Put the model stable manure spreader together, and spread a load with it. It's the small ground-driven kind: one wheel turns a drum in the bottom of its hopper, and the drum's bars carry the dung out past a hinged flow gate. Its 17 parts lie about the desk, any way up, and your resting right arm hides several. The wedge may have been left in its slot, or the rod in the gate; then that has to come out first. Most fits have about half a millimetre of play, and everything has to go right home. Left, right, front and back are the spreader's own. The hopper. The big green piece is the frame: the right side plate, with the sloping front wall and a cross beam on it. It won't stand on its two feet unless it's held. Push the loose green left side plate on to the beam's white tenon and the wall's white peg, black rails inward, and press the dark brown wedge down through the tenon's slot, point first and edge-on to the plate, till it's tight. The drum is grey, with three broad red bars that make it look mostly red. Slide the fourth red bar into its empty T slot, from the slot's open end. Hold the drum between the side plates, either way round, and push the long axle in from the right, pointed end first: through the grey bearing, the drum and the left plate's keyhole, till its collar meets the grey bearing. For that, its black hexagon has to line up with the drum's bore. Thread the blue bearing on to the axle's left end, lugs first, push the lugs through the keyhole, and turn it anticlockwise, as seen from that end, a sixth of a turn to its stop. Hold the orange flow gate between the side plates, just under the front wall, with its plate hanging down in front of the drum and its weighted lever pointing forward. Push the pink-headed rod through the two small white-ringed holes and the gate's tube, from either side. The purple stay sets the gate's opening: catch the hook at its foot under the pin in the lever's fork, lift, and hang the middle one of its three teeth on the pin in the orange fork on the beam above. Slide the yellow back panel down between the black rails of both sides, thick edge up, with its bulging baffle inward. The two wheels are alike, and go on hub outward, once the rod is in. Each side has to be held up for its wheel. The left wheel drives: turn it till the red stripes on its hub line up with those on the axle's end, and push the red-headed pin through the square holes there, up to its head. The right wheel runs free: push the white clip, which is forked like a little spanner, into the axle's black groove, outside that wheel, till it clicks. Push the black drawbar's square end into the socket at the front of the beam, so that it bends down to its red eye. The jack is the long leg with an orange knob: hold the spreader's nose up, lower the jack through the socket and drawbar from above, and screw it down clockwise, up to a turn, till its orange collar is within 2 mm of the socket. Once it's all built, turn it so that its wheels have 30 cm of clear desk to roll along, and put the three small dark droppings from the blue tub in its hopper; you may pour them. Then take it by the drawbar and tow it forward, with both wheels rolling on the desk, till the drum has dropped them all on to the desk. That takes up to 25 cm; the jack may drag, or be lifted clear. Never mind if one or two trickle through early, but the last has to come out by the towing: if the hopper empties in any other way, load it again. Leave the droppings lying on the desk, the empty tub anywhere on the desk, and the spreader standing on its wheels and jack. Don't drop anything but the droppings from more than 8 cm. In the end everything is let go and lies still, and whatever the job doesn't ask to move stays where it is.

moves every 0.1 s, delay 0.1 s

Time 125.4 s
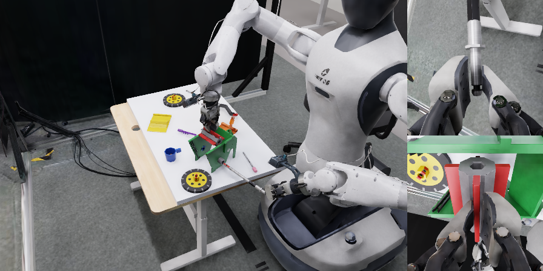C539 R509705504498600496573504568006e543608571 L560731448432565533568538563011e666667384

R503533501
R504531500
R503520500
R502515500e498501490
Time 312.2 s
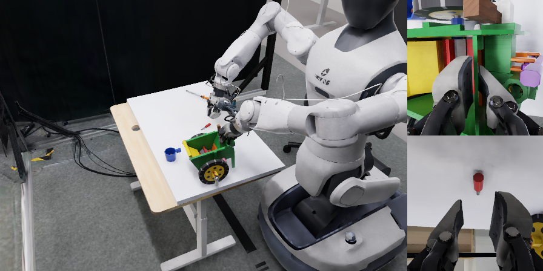C539 R512733569471593475564500423027e584628620 L519710501454580539588537529004e589627416

R501501501
R501501501
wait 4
R499508498
R497514495
R497516495
R497513497
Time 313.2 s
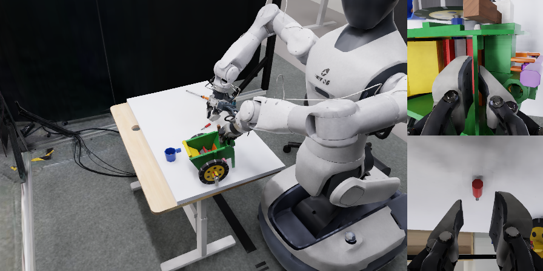C539 R511736568472593476565500424027e582630620 L519710501454580539588537529004e589627416

R499508499
R499506499
R498507499
R498507498
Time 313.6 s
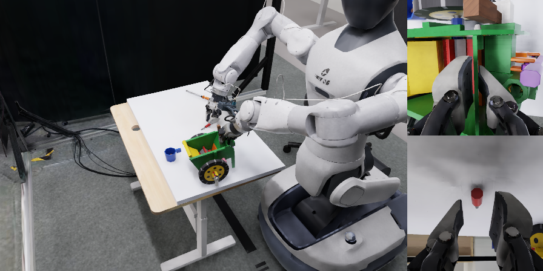C539 R510740567472593476565499424027e580633619 L519710501454580539588537529004e589627416

R499507499
R499507499
R499507499
R499504500500501500473
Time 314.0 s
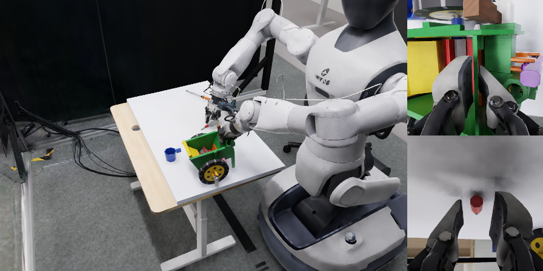C539 R510742566472593476565499424027e579635619 L519710501454580539588537529004e589627416

R500502501500501500473
R500501501500500500486
R500501500500500500490
R501501500500500500490
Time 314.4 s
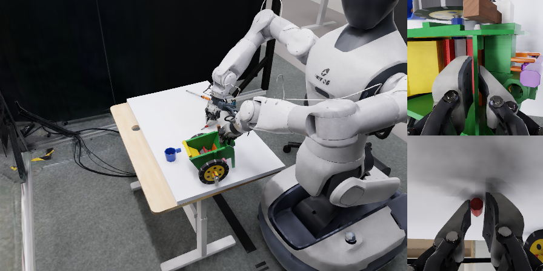C539 R509743566472593476564499423011e579635618 L519710501454580539588537529004e589627416

R501501500500500500490
hold
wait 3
R500486500501499502490 L502500501
R500471499503498504490 L504500501
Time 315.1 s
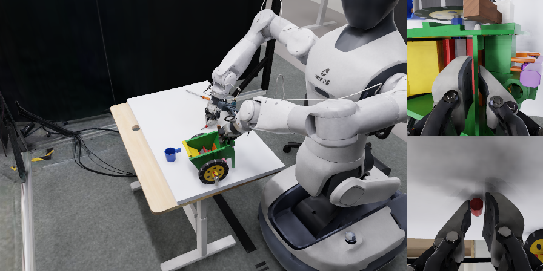C539 R510742566472593476565500424011e579634619 L520710501454580539588537529004e589627416

R496472496506494509490 L505500502
R495481491508490513490 L505500502
R499490490508490513490 L505500502
R499493491508490513490 L505500502
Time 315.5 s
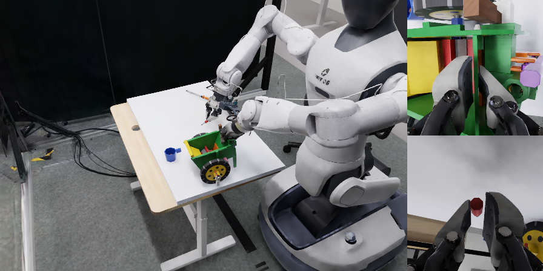C539 R509734564461590482571517431011e582631620 L521710501454580539588537529004e589627416

R500496492509490513490 L503500501
R501496491509490513490
R502497490508490512490
R502498490508490511490
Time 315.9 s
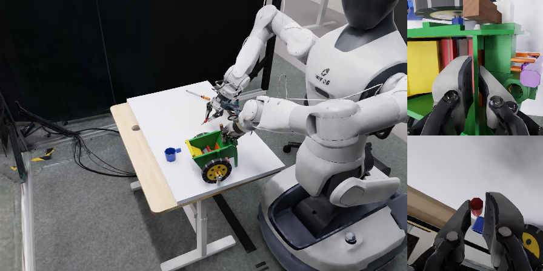C539 R507731561445583487574540446011e581631619 L522710502454580539588537529004e589627416

R502498491508489512490
R502497491508489512490
R502498492508489511490
R501497492507489511490
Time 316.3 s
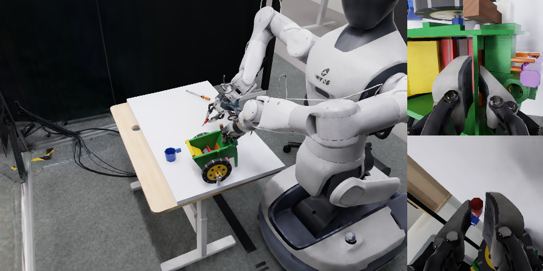C539 R507730558433573487572560465011e580633619 L522710502454580539588537529004e589627415

R501497493507489512490
R501497493508489512490
R501498492508489511490
R500497493507488511490
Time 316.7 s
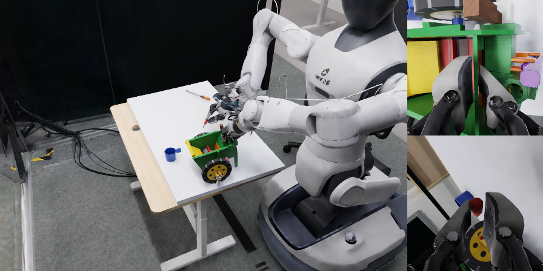C539 R506727554423561482563576484011e579634618 L522710502454580539588537529004e589627415

R500497494507488511490
R500497494508488512490
R499497494508488511490
R499498495507488511490
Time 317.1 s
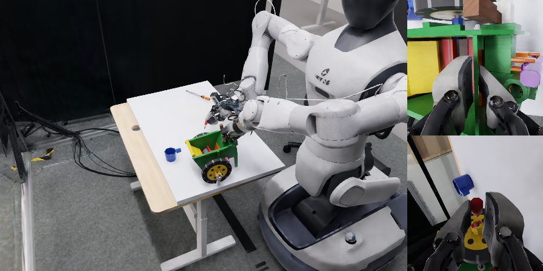C539 R506725550417549473550587504011e578636618 L522710502454580539588537529004e589627415

R499496495507488511490
R499497494508488510490
R498496494508487510490
R498496494508487510490
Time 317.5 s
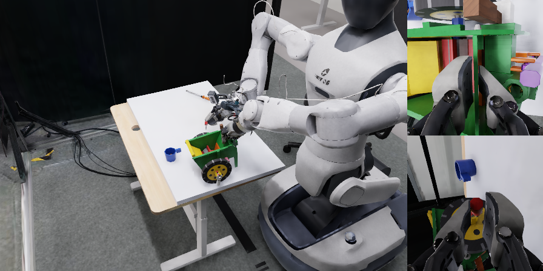C539 R506723547416539462532592522011e578637618 L522710502454580539588537529004e589627415

R498496495508487510490
R498496495508487510490
R498496496508487510490
R497495495508486509490
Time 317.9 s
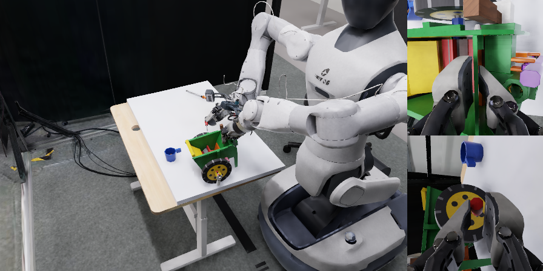C539 R506721544420532449513592538011e578637618 L522710502454580539588537529004e589627415

R496494495508486509490
R495493497509487510490
R495493497509486510490
R495493496508486510490
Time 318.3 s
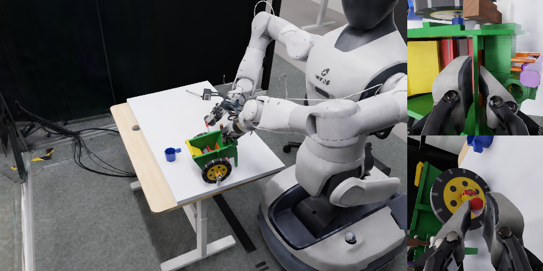C539 R507720541429530436492587549011e578636618 L522710502454580539588537529004e589627415

R494492497508486510490
R494493496508486510490
R493493497508486510490
R494493497508486509490
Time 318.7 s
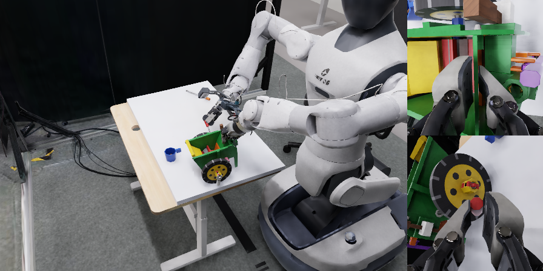C539 R506719539441530425469578555011e578636618 L522710502454580539588537529004e589627415

R495493496507486509490
R495493496507486509490
R494494496508486510490
R494493495508486510490
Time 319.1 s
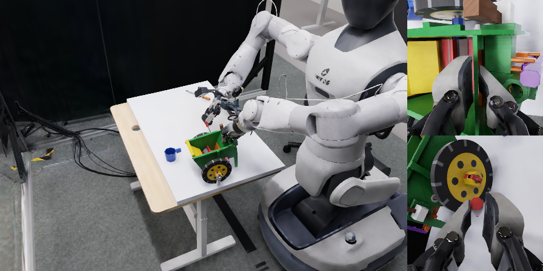C539 R506718537454533417449566555011e577637618 L522710502454580539588537529004e589627415

R494493495508486510490
R494492494508487510490
R493491494508487510490
R494491493508487511490
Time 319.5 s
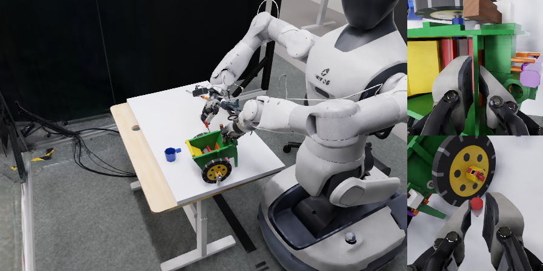C539 R506717535468539414430551549011e576638617 L522710502454580539588537529004e589627415

R493490492508488512490
R494490490508488512490
R493489488507488512490
R493488487507488513490
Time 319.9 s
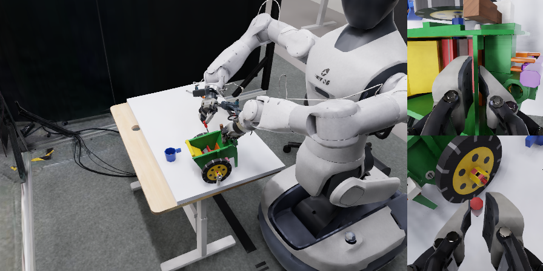C539 R505715532478546414414533540011e575640617 L522710502454580539588537529004e589627415

R492487483507490514490
R492485479506491515490
R495488484503495510490
R495491486501498506490
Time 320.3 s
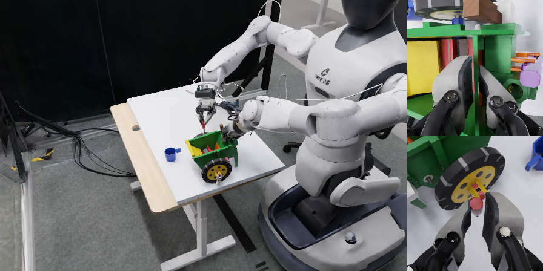C539 R503712526481552416405513529011e574642616 L522710502454580539588537529004e589627415

R496495486502498506490
R496494485501498506490
R497494488501498505490
R497495492500499504490
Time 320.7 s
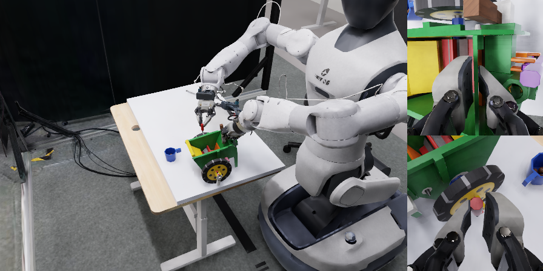C539 R502711521480553417404505527011e572644615 L522710502454580539588537529004e589627415

R497496493
R497498493
R498499493
R498500493
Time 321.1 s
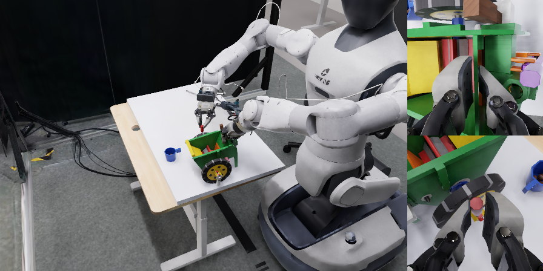C539 R502711518479552417404503526011e572645614 L522710502454580539588537529004e589627415

R498500493
R498499496
R498497499
R497497500
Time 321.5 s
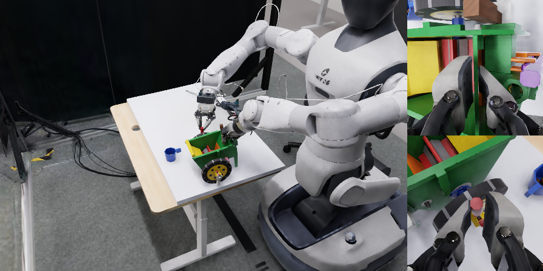C539 R502712516479552417404503526011e571646613 L522710502454580539588537529004e589627415

R497497500
R498497500
R498497500
R498497500
R498497500
R498497500
R498497500
R498498500
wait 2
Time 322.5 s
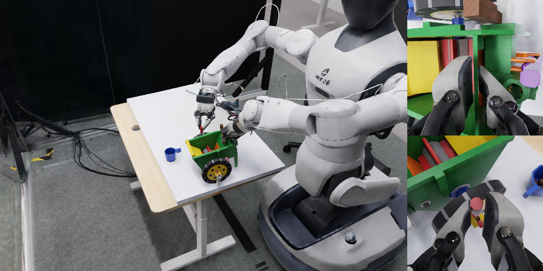C539 R501711516479552417404503526011e571646613 L522710502454580539588537529004e589627415

hold
R500500499501500500490 L501499498502500500498
R501500498502500501490 L501498496503500501498
R501499497 L502498495503500501498
R501499498502499501490 L503498496503500501498
R501500499 L502499497
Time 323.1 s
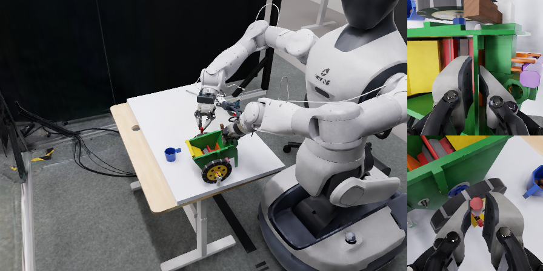C539 R501712516479554418403501526011e571646613 L523709500453578542588537530004e590627413

R501499497501500501490
R501500498
hold
hold
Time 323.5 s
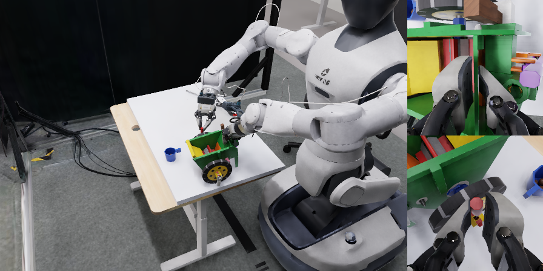C539 R502711515478555419403500526011e571646613 L523709500453577543588537531004e591627412

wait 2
R501500501500500501490
R501501501
R502502502500501501490
R502504502
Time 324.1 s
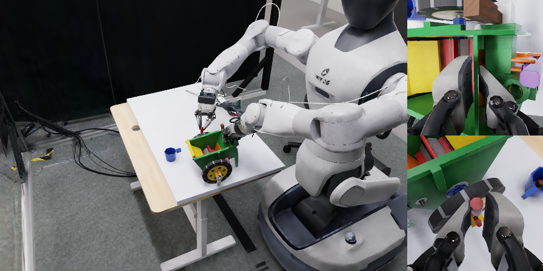C539 R501711515477554419404499526011e571646614 L523709500453577543588537531004e591627411

R503505502
R502505501
R502506501
R502505500
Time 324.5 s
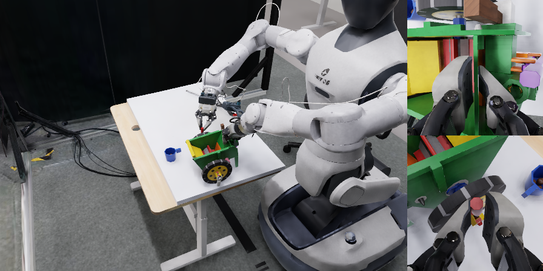C539 R502712516476554419404498527011e571646614 L523709500453577543588537531004e591627411

R502505499
R502504498
R502504498
R502505498
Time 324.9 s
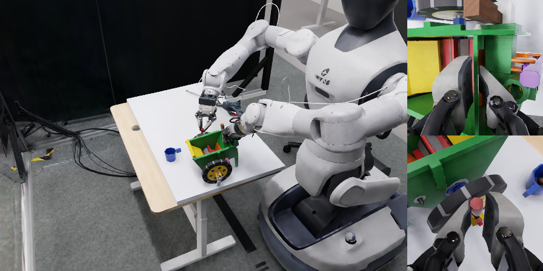C539 R502713515476554419404498527011e571646614 L523709500453577543588537531004e591627411

R502506499
R502509500
R502510501
R502507501
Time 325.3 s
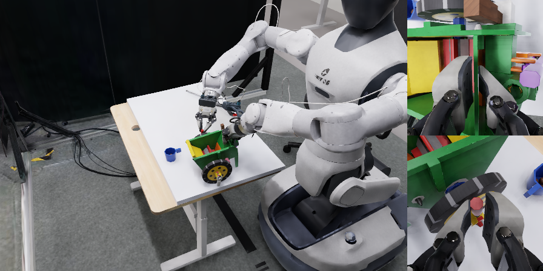C539 R502714515476554419404498527011e571647613 L523709500453577543588537531004e591627411

R503506501
R503505501
R503505501
R503506501
R503506501
R503505501
R503505501
R503505501
R503505501
R503505501
R503505501
R502504501
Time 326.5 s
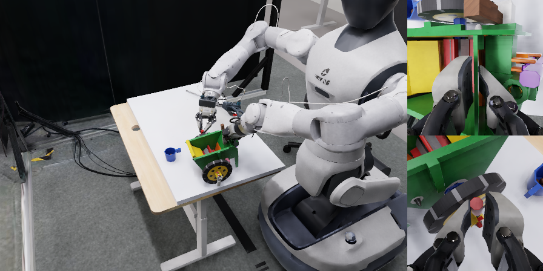C539 R502715515476554419404498527011e571647613 L523709500453577543588537531004e591627411

R502503501
R501503501
R501503501
R501503501
R501502501
R501502501
R501502501
R501502501
R501502501
R501502501
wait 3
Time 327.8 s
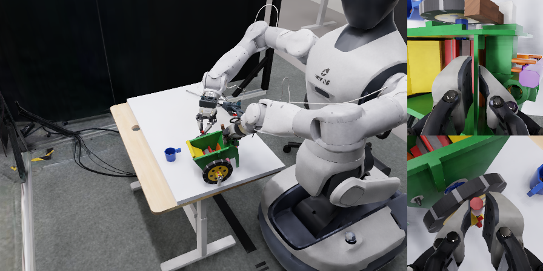C539 R503715515477554419404499527011e571647613 L523709500453577543588537531004e591627411

hold
R500499500
R501498500 L500499499
R501498500 L500499499501500500497
R501497500 L500499498
R501496500 L499499498
R501496500501500500490
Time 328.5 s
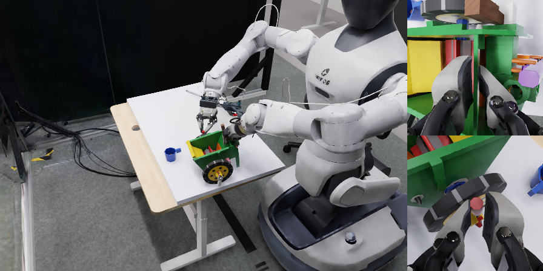C539 R503715515477554419404498527011e571647613 L523709500453577543588536531005e591627411

R501496499
R499496499
R499495499
R499495498
